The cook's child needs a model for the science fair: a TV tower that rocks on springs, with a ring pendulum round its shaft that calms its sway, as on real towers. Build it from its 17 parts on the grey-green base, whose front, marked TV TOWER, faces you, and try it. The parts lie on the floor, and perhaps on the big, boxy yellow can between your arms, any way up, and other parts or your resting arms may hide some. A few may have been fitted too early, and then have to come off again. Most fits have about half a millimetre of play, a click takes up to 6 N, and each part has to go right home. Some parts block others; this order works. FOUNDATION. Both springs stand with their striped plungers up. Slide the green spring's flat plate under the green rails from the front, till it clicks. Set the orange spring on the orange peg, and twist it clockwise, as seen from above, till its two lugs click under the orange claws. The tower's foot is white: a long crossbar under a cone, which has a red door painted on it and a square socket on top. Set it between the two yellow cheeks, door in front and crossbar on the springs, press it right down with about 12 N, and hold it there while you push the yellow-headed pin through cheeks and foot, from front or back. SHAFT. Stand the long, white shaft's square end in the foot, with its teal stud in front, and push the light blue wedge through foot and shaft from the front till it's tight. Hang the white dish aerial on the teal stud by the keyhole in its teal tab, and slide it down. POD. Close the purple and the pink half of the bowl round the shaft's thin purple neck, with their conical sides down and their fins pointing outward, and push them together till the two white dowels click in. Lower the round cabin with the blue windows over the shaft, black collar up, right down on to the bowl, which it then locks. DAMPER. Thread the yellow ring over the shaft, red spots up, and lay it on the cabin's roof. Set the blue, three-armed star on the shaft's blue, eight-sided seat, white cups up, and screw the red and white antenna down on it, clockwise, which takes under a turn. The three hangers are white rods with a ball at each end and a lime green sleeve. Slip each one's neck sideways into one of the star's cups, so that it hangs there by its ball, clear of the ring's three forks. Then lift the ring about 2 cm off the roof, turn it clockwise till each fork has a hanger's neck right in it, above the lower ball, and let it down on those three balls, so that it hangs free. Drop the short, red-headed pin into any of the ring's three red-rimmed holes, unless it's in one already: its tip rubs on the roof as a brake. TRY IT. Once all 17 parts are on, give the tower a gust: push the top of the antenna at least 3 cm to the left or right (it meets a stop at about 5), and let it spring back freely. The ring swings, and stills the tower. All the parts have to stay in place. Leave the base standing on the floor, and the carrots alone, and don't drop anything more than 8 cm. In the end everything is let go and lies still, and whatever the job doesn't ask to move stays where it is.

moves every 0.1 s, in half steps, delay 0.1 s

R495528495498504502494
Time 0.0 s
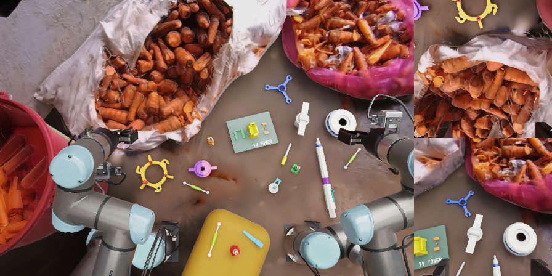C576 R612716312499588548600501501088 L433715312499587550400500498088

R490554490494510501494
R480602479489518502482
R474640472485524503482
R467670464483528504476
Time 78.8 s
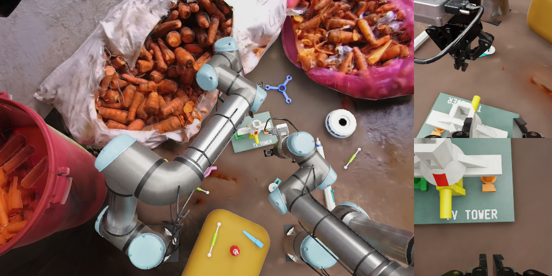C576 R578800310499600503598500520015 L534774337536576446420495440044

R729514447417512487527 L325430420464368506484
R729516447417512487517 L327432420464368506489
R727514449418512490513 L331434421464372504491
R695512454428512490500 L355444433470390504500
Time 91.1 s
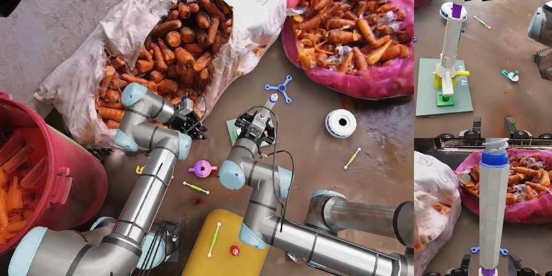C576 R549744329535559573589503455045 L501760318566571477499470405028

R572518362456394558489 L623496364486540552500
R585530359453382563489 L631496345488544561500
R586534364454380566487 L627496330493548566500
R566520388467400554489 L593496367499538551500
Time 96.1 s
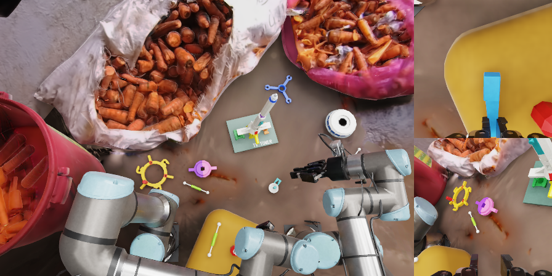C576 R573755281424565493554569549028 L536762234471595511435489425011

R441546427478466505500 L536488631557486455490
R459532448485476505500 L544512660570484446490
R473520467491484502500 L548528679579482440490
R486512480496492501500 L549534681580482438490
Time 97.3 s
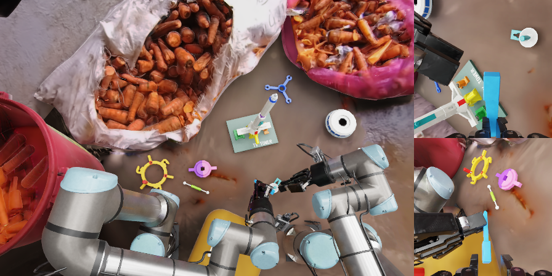C576 R565760272425562476545574549028 L547767277509573568460565435010

L501500504
hold
hold
hold
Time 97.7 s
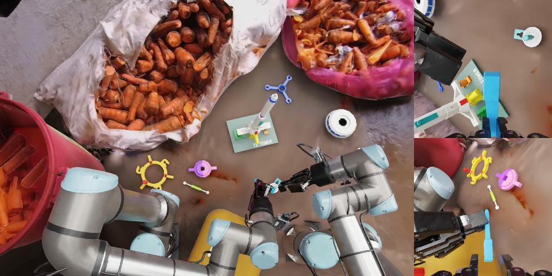C576 R565760272425562476545574549028 L547767278509572569461566436010

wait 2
R486514497
R471526491502498502500
R460536487
R454540486
R456538484
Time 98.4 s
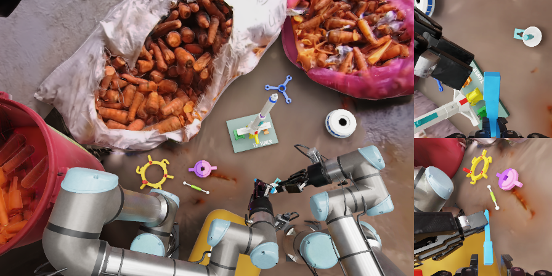C576 R562763271425561476545574550028 L547767278509572569461566436010

R460534485
R470524489
R479516491
R489508495500500500471
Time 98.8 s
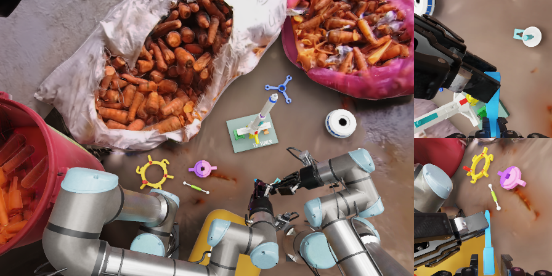C576 R558767270425561476544574550028 L547767278509572568461566436010

R495504497500500500471
R497502497500500500471
hold
R498502500500500500483
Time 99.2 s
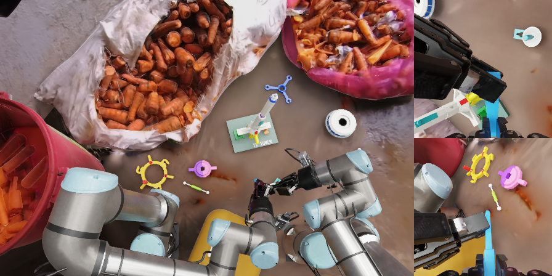C576 R557767270425561476544574550012 L547767278509572568461566436010

R500500500500500500488
R500500500500500500488
R500500500500500500488
L502498500500502498516
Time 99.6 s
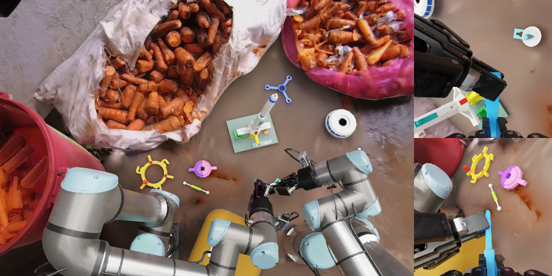C576 R557768270425561476544574550012 L547767278509572568461566436010

L502498500500502500516
L502498500500502498516
L502500500500500500516
L497478479500500500511
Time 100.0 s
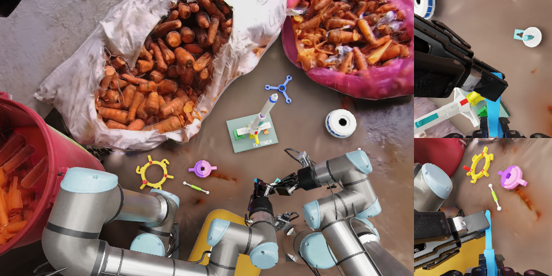C576 R557768270425561476544574550012 L547767278510572568461566436026

L491458457
L458450470482494525500
L425450487467490548500
L393462527436482566500
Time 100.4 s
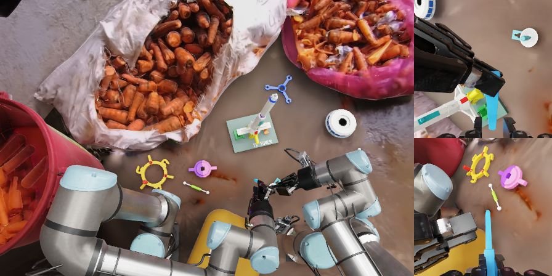C576 R557768270425561476544574550012 L545763274506575566458562434026

L370472559413474577500
R500514527508510490490 L374484595393460556500
R499528551517520477490 L387490620380444532500
R497552594534538458490 L400498644392426488500
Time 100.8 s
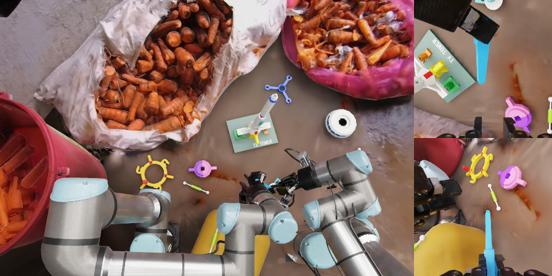C576 R557768271426563478547573550012 L530760282474590534456521413026

R498570629548554443490 L410502662408410453500
R497584657559566431490 L408506672436404422500
R495588677566574425490 L403508677459402401500
R495586687571578424490 L400504662498416389500
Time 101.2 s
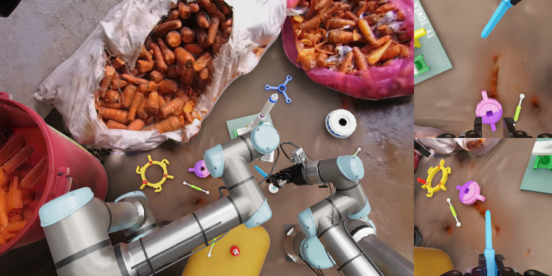C576 R557779286444583506574546549012 L519761301490599491492490401026

R494582689572578424490 L400502644530426384500
R491564668561564438490 L411492605551442399500
R488548645550550452490 L423486571560454415500
R489528602534532469490 L444486539548470443500
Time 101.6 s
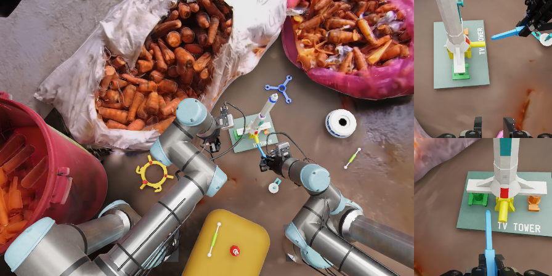C576 R557789307478589541594509532012 L508761318535593507520499402026

R490514563520520482490 L463488518533482464500
R494506534512510492490 L480492506518490482500
R496502516505506497490 L489496502508496492500
R496500507 L496500501
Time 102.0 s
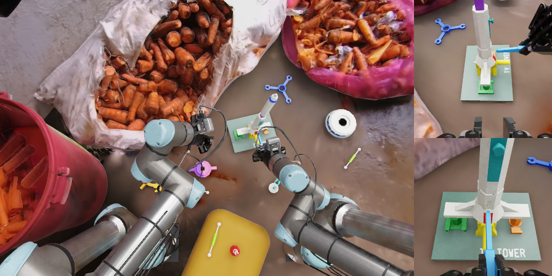C576 R556791315488586549597500524012 L504760320547585522528509404026

R497500503 L498500500
hold
hold
hold
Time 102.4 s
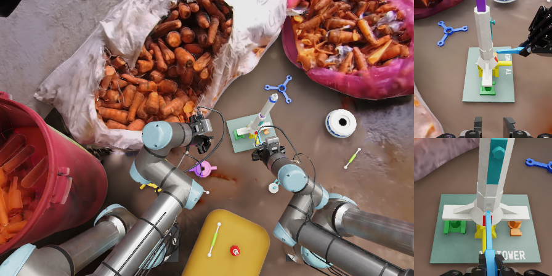C576 R556791315488586550597500523012 L504760320548585523528510405026

hold
hold
hold
hold
hold
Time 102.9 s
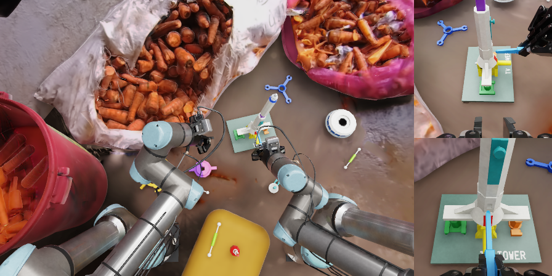C576 R556791315488586550597500524012 L504760320548585522528509404026

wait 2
R503500505
R502500509502498502490
R501500513
R500500516
R498500516
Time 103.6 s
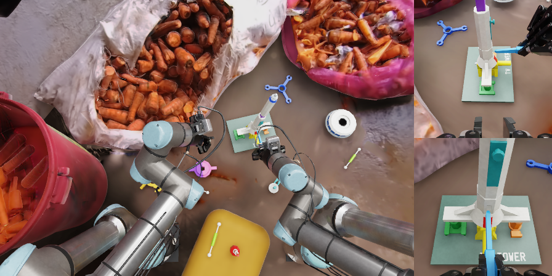C576 R556791316487586550597501524012 L504760320548585522528509404026

R498500518
R496500518
R496500518
R496500518
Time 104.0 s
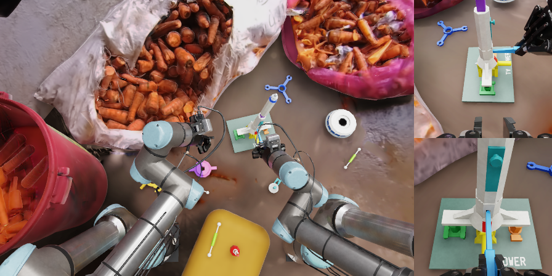C576 R556791318487585550597501525012 L504760320548585522528509404026

R496500518
R494500517
R494500517
R495500513
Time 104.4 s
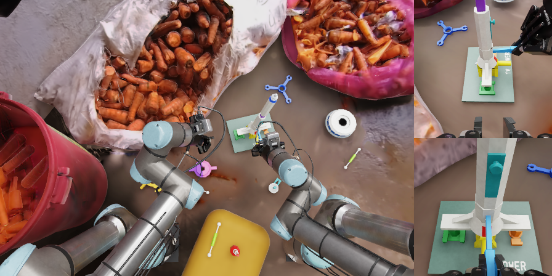C576 R556791320487585550597501525012 L504760320548585522528509404026

R496500509
R498500508
R499500504
hold
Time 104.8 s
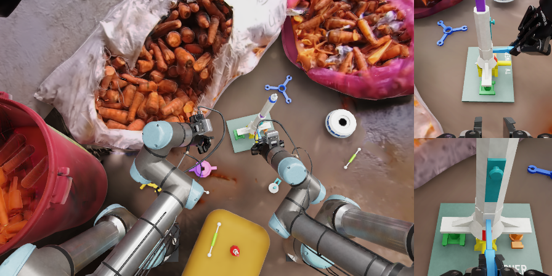C576 R555791321487585550597501525012 L504760320548585522528509404026

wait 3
R499500504
R499500506
R498500510500502502490
R495500511
R495500513
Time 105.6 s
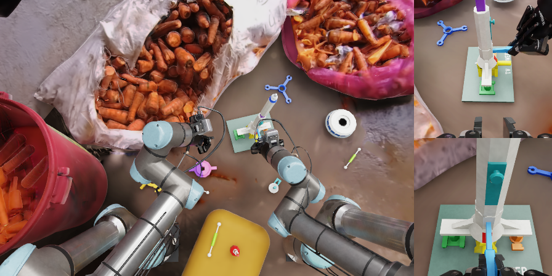C576 R555791322486585550597501524012 L504760320548585522528509404026

R495500513
R497500514
R497500514
R496500516
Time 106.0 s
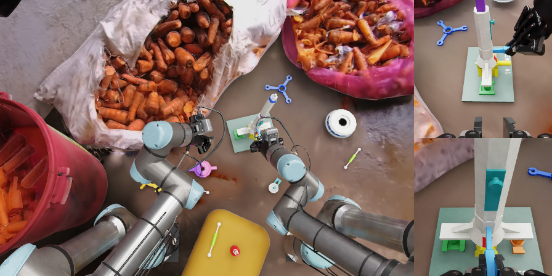C576 R554791324486585550597502524012 L504760320548585522528509404026

R496500516
R497500512
R498500508
R499500504498502500514
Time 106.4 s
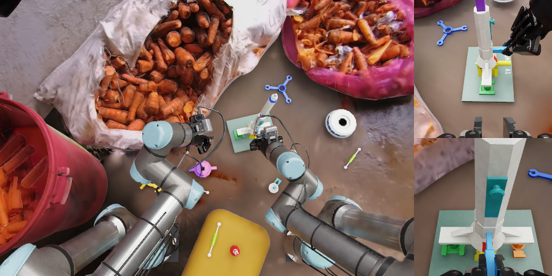C576 R554791325486585550597502524012 L504760320548585522528509404026

R500500502498502500508
R500500500498502500508
R500500500500500500508
R504502482506500501505
